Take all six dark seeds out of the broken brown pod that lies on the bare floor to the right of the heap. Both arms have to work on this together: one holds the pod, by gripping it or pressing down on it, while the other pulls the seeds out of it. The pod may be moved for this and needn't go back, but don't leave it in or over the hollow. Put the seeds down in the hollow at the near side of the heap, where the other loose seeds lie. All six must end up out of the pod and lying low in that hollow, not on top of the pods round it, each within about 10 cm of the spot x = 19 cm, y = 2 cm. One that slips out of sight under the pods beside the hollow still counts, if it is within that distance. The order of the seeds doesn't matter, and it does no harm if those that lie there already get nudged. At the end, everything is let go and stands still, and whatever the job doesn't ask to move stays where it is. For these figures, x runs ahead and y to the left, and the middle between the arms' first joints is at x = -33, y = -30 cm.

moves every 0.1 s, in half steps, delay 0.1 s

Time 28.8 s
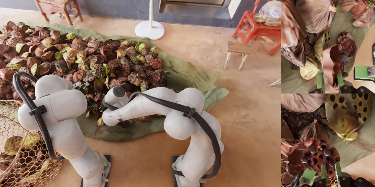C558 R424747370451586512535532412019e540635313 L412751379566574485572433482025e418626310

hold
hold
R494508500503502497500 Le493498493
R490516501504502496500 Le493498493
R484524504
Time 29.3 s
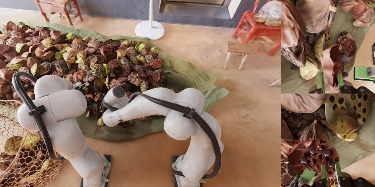C558 R423748370453587513536533412019e539635313 L412751379566574485572433482025e418626310

R484526510
R488520511
R490512504
R493504501
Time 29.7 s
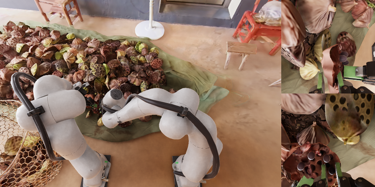C558 R421752371453587514536533413019e536637314 L412751379566574485572433482025e417626310

R496504504
R497504503501502501481
R497504503501502501481
R499502501501500501485
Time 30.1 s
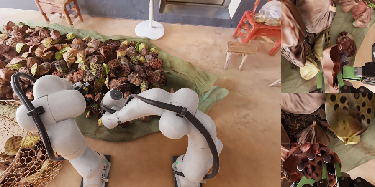C558 R421753371453587514535533412011e535638314 L412751379566574485572433482025e417626310

R498502504500500500490
R503494503500500500490
R507484499500500500490
R517468503501498499490
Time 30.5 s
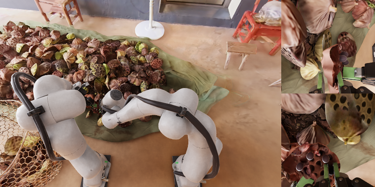C558 R421752371453587514535533412011e536637313 L412751379566574485572433482025e417626310

R522454506504498499490
R521468527514490492490
R510488546524480485490
R503500564526480484490
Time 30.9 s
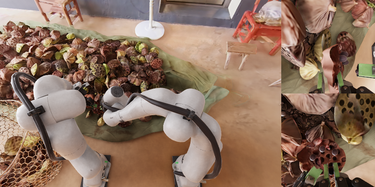C558 R425745376456588520544540420011e538635311 L412751379566574485571432482025e417626310

R498496565526480484490
R500494561526480484490
R500496558526480484490
R496502559526480484490
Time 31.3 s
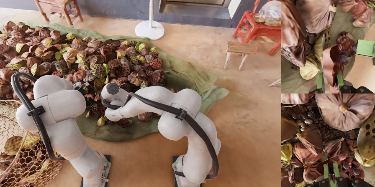C558 R425744390463588531561548437011e534638313 L412751379566574485572433482025e417626310

R494508561526480487490
R490516556526480487490
R490520554527480485490
R485528551527480485490
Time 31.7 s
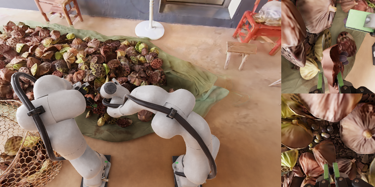C558 R424747403467584542575550458011e528643316 L412751379566574485572433482025e417626310

R480532549526480487490
R482536550526480487490
R482536550527480485490
R482534542520486489490
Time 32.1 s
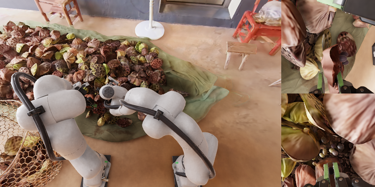C558 R421755413469579553586547481011e520652318 L412751379566574485572433482025e417626310

R484532535511492495490
R489524529507496499490
R494510517
R494510511
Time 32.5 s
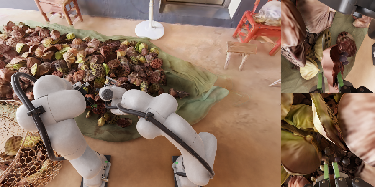C558 R418760419469576556588546487011e515659320 L412751379566574485572433482025e417626310

R494512511
R495516513
R494514511
R494508508
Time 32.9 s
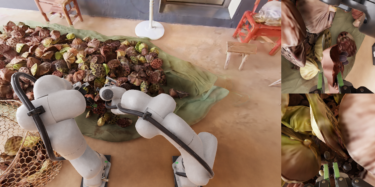C558 R418763421469576557588546487011e514662322 L412751379566574485572433482025e417626310

R494510508
R497512508
R496510507
R496506504
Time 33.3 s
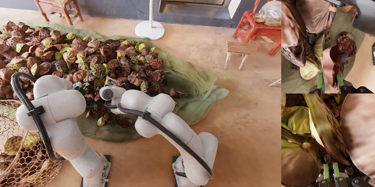C558 R417765423469576557588546487011e513664323 L412751379566574485572433482025e417626310

hold
hold
hold
hold
R501500499499498499514
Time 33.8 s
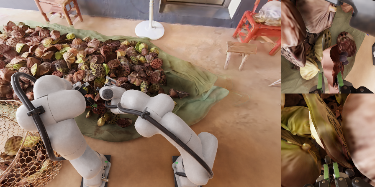C558 R417765423469576557588546487011e513664323 L412751379566574485572433482025e417626310

R501500499499498499509
R503490494500500500508
R503484486
R509470469
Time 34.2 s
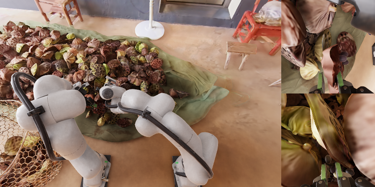C558 R417763422468576556588546487019e514662322 L412751379566574485572433482025e417626310

R515460461
R520452451496500501500
R523454445489498503500
R525458445484496504500
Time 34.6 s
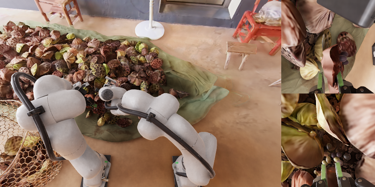C558 R419754413467578554587547486019e519653318 L412751379566574485572433482025e417626310

R524460447482494504500
R520466443482494504500
R514468437482494504500
R509474434483494505505
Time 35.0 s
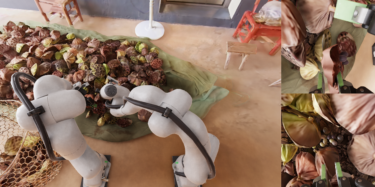C558 R423746401463583542586548482019e530643317 L412751379566574485572433482025e417626310

R503480431480492505505
R498490431480494505500
R492494430483494505500
R489498428483494505500
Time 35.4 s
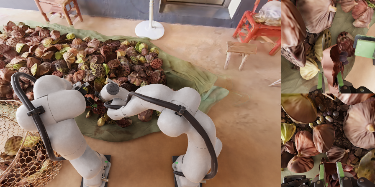C558 R422743387458586529585549479024e537638316 L412751379566574485572433482025e417626310

R488500429483494505500
R495498463491496503500
R494502467491496503500
R492504463489496503500
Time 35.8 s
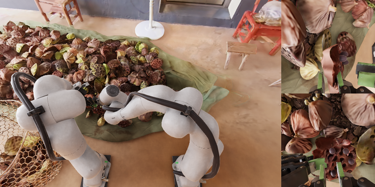C558 R420743376455587520584549477024e539636315 L412751379566574485572433482024e417626310

R490504457487496504500
R495502477494498503500
R494512494
R491518503
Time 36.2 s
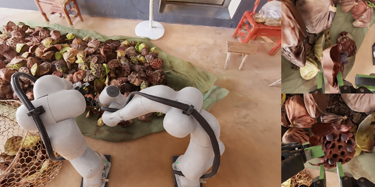C558 R418743370453587514583549476024e539636316 L412751379566574485572433482024e417626310

R489522503
R489516503
R493512501
R493512501
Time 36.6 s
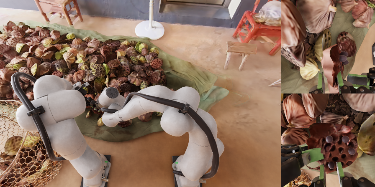C558 R416747370453587514583549476024e537638317 L412751379566574485572433482024e417626310

R491514503
R491512503
R494506503
hold
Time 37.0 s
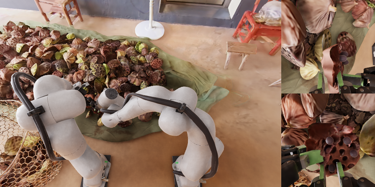C558 R415749371453587514583550476024e535639318 L412751379566574485572433482024e417626310

hold
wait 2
R501502499500500500476
R503504497500500500476
R503504497500500500480
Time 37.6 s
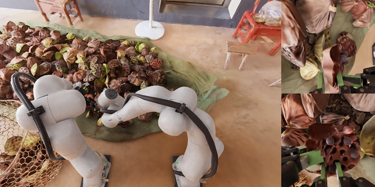C558 R415750371453587514584549476011e535639318 L411751379566574485572433482024e417626310

R499500499500500500489
R504490499500500500489
R509482497500500500489
R520466503503500500490
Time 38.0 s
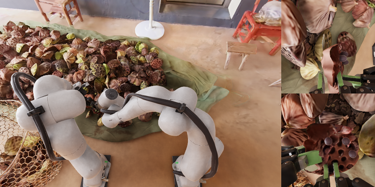C558 R416749371453587515583549476011e536638317 L412751379566574485571432482024e417626310

R528456512504500499490
R529476536510502496490
R521494557516504496490
R517508570520504498490
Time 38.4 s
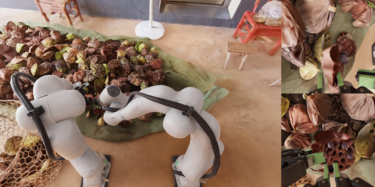C558 R421743378455586522584550478011e539636314 L412751379566574485571432482024e417626310

R514504567520504498490
R512504568518504496490
R510506568518504496490
R501516568520506498490
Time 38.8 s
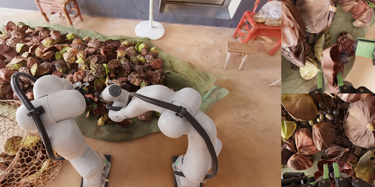C558 R424744392457583535585551483011e534639315 L412751379566574485572433482024e417626310

R497522566520506498490
R484532559521504496490
R479536559521504496490
R473540553520504498490
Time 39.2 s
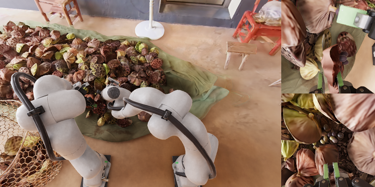C558 R422750405461578549585551488011e524647315 L412751379566574485572433482024e417626310

R473540550518504499490
R479536550514504498490
R483532541510502499490
R488524534
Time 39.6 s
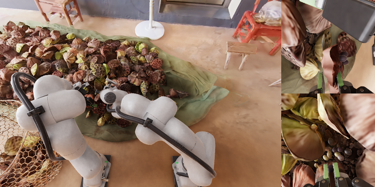C558 R417758414463573557586550492011e513657314 L412751379566574485572433482024e417626310

R494512520
R495512515
R494514514
R495518518
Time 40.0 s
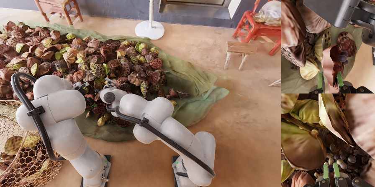C558 R416761418463573558586551492011e511662316 L412751379566574485572433482024e417626310

R495516515
R497510511
R497510511
R497510511
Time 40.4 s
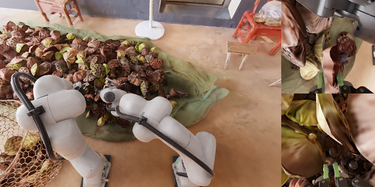C558 R415764420462573558586551492011e510665319 L412751379566574485572433482024e417626310

R497512511
R498508507
R498504504
R501500501
